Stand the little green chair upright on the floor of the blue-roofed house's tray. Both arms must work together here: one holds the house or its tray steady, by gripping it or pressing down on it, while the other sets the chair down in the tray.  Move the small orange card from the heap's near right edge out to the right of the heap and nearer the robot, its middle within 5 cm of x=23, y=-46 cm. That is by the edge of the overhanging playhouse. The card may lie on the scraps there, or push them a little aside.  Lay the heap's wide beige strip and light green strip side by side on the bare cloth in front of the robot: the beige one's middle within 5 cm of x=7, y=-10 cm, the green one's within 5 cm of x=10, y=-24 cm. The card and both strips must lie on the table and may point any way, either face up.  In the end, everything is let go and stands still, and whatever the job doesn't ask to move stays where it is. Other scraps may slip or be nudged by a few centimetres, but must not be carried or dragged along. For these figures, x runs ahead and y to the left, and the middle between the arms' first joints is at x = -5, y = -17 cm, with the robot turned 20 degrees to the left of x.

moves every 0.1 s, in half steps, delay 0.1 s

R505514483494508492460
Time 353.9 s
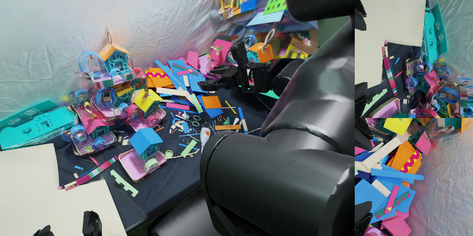C555 R545662411434558548561503579082e647613324 L449663280472558576593496538083e551608223

R512530467488516483460
R507532454485520484464
R506530456487520485477e479508494
R507532454485518484493e482508502
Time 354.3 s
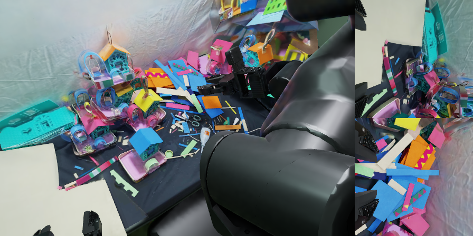C555 R548668405447568551570502571047e642614320 L449663280472558576593496538083e551608223

R510532460487518482500
R506532459485520484500
R508536459485518481500
R506524479491510489500
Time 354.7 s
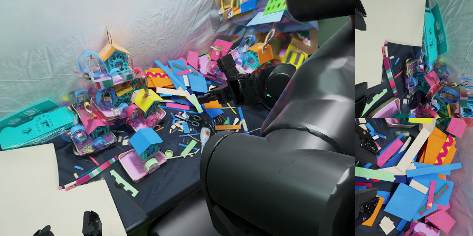C555 R550675396464579549580499560043e638616321 L449663280472558576593496538083e551608223

R502524489493510490500
R505532488491514486500e483514530
R505534491491512486500
R503520497496506493500
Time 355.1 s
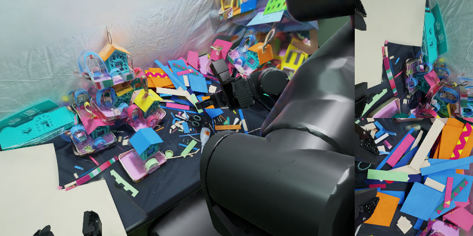C555 R551680393475585546585496553043e635618325 L449663280472558576593496538083e551608223

R499516499494506495500
R501518501496508493500e492508526
R502518504497508494500e494508527
R501518501497506494500
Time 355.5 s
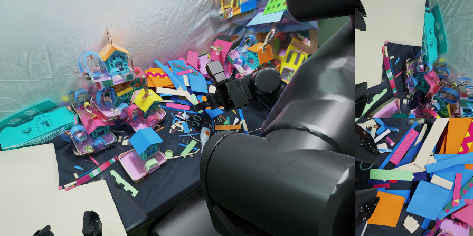C555 R551684393482588544587494549043e632620328 L449663280472558576593496538083e551608223

R500516500496504493500
R499516501494504495500e491506522
R500514503497506494500e501506531
R503510506
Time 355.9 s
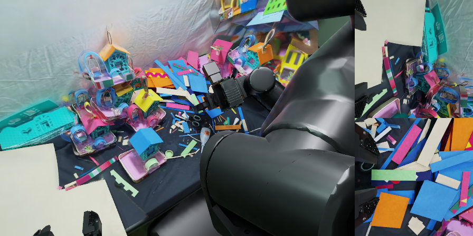C555 R551687393487590542589492545043e630621331 L449663280472558576593496538083e551608223

R497504497
hold
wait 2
R504518498
R507534496
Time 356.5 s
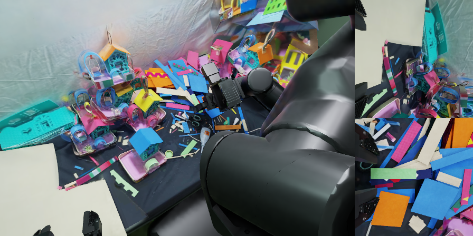C555 R551688393488590543589491545043e631621334 L449663280472558576593496538083e551608223

R507536498e529496530
R503530503e526498543
R500516508500500500494
R497506500499500501494
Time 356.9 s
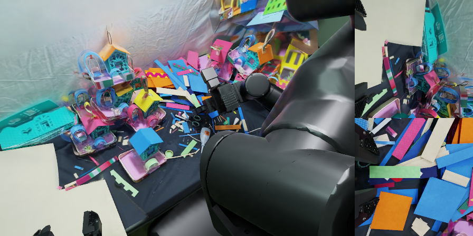C555 R552694393488590543589491544043e635621339 L449663280472558576593496538083e551608223

R499500499501500501485e517496526
R501498499500500500488e520496535
R503500500500498500485
R497500500500498500490
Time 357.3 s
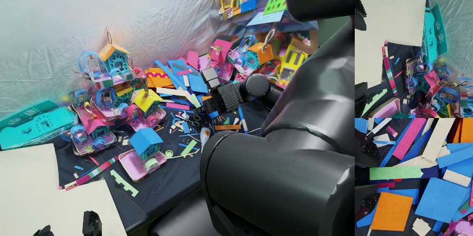C555 R552694393488590542589491544029e637620344 L449663280472558576593496538083e551608223

R499498499500500500493
Re509496522
R502474486e519494518
R508452480
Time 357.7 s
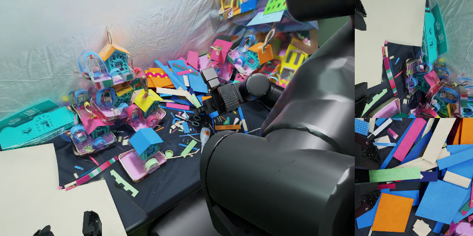C555 R553693393488590542589492544021e638620345 L449663280472558576593496538083e551608223

R501464482
R501488493
hold
hold
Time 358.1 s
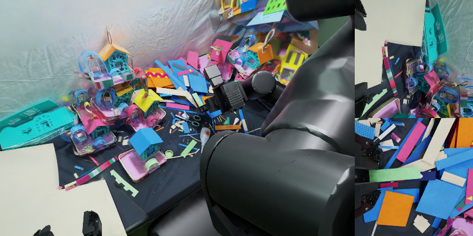C555 R553688390487590542589492545021e641619346 L449663280472558576593496538083e551608223

hold
R515492484497488497500
R529484466496476496500
R537482463497470494500
R534484458496470496500
R532490456494470497500
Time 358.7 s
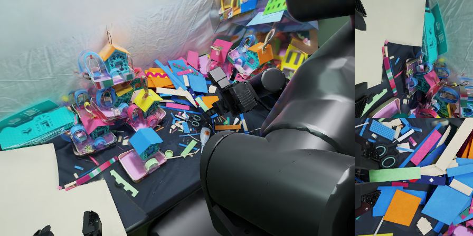C555 R559685383484591537580491559021e648616348 L449663280472558576593496538083e551608223

R531494455493470496500
R532498454494470495500e531480507
R528502452496472496500e528480505
R529504451494472495500
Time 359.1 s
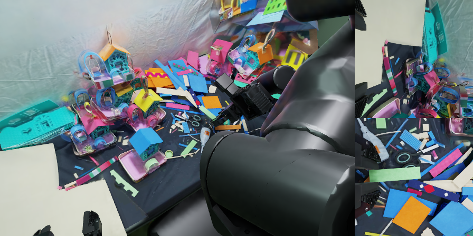C555 R565684374479593529566491575021e655611352 L449663280472558576593496538083e551608223

R529506451494470495500
R529506448493470496500
R529506448494472495500
R529506448496472496500
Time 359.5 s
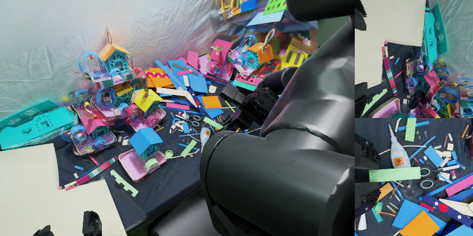C555 R570685366477595522551493586021e660607356 L449663280472558576593496538083e551608223

R528506447493470496500
R531510447493470496500
R527516451494468495500
R527524454494468495500
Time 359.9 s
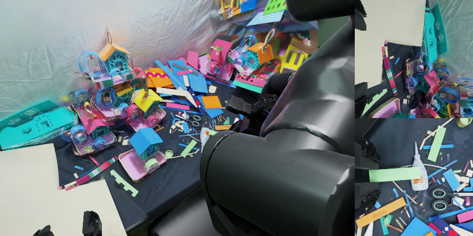C555 R577687354477597512529495595021e664603362 L449663280472558576593496538083e551608223

R523532461493470496500
R526540464494470495500
R520540467494472495500
R513526477496484496500
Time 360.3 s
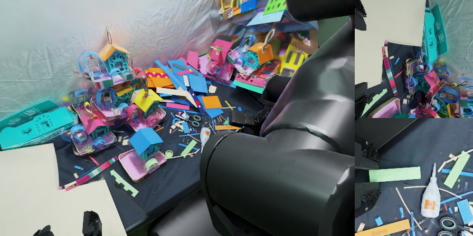C555 R582694347478598503508499600021e663602368 L449663280472558576593496538083e551608223

R508520491499492499500
R505524494499494499500
R506518497499496499519
R501506499500500500519
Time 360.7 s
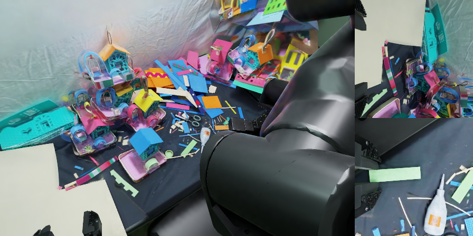C555 R584698344480598500501500600023e661602371 L449663280472558576593496538083e551608223

R500498500500500500540
R500498500500500500539
R504470501500500500529
R510444501500500500515
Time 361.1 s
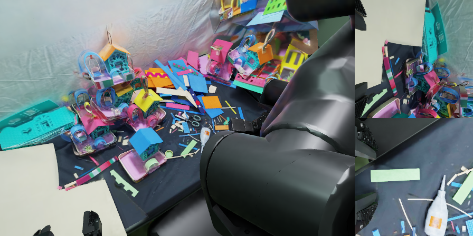C555 R584697344480598500501501600063e661602371 L449663280472558576593496538083e551608223

R506460503501500501505
R500488503
hold
hold
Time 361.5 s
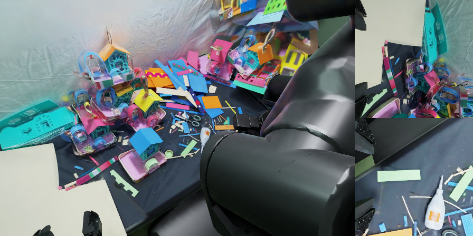C555 R585692344480598500501500600073e663600371 L449663280472558576593496538083e551608223

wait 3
R495500523500498497510
R490500546500496494510
R484502564501496496508
R482502563501496496500
R488502563501494493500e466496551
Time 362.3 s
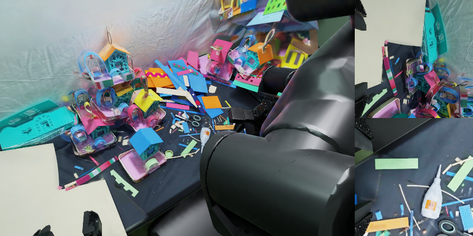C555 R584691352483599499498501600082e660601375 L449663280472558576593496538083e551608223

R485502563500496494500e464492556
R487504567503496494500
R487502558501494493500
R486502556498494493500
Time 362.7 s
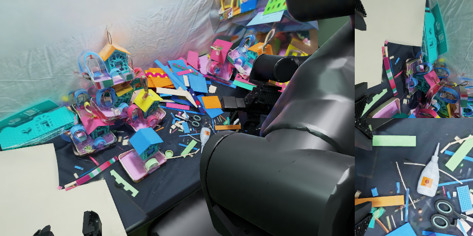C555 R581692363487599499496501600083e655600383 L449663280472558576593496538083e551608223

R484502559500496494500e465480552
R488502563501496493500e464474556
R488502563501494493500
R487502558500494494500
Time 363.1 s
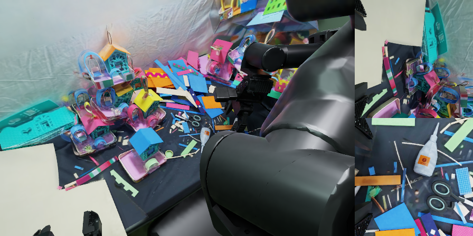C555 R579692375492600497491502600083e647597393 L449663280472558576593496538083e551608223

R489502558501496493500
R491500560501496493500
R488500557500496494500e465470544
R488500557500496494500e463466545
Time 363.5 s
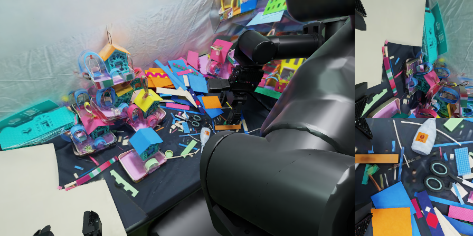C555 R576692385496600497488502599083e642595398 L449663280472558576593496538083e551608223

R488502563501494493500
R488504560501494493500
R489508556500496492500
R494506533
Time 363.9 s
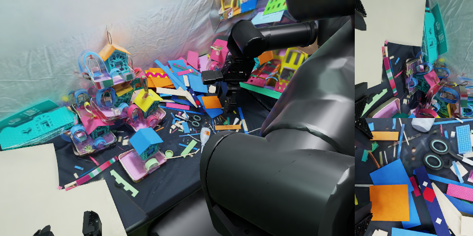C555 R574693398501600497484503599083e634589406 L449663280472558576593496538083e551608223

R495510528500498497500e478482518
R497516527498496496500e475482518
R498516534501496496500
R496510519
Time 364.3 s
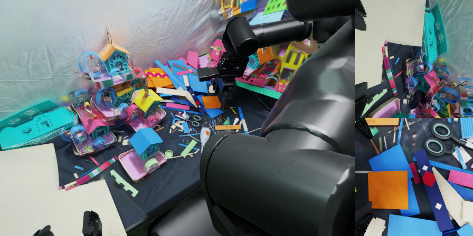C555 R573695405504600497482504598083e630586409 L449663280472558576593496538083e551608223

R499510510500500497500
R498512511
R496512513499498499500
R499510513e483490509
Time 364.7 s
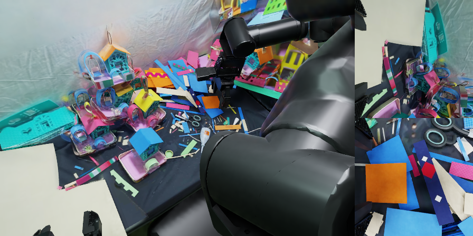C555 R572697408505600497481504598083e627586410 L449663280472558576593496538083e551608223

R499510510500498497500e483490509
R501510514
R498510511
R500506506
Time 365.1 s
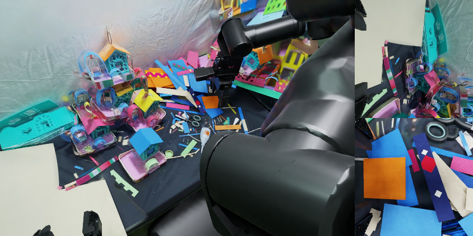C555 R572699410506600497480504598083e625585411 L449663280472558576593496538083e551608223

hold
hold
hold
R499514499499500499500
R497526500
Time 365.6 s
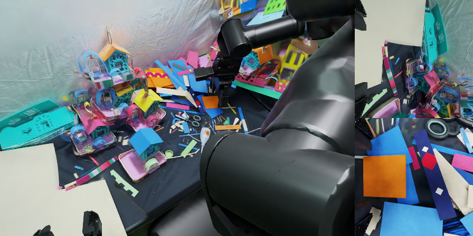C555 R572700411506600497480504598083e624585411 L449663280472558576593496538083e551608223

R500524500
R506520500
R504512498
R503506497
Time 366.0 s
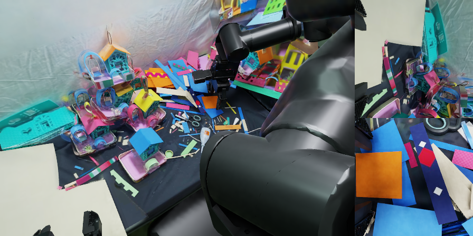C555 R571704411507600497480504598083e622587410 L449663280472558576593496538083e551608223

R501500499499500499490
R501498499499500499490
R501496501500500500491
R501496501500500500495
